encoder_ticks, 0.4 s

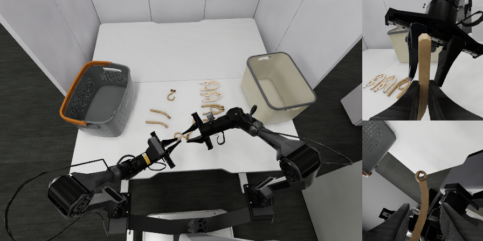R joints 27 89 -55 65 55 39, 225 -4 222, -4 84 -55, -75 -39 -53, 33. L joints -39 75 -12 25 -57 -2, 202 41 232, 50 -86 -8, -85 -48 -21, 10. Camera -117 46 993, 48 -3 -88, -6 -100 0
2352,3062,1427,2787,2679,2487,33,1604,2907,1912,2335,1403,2021,10

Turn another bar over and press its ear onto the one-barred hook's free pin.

2352,3062,1427,2787,2679,2487,34,1603,2906,1910,2336,1396,2021,0
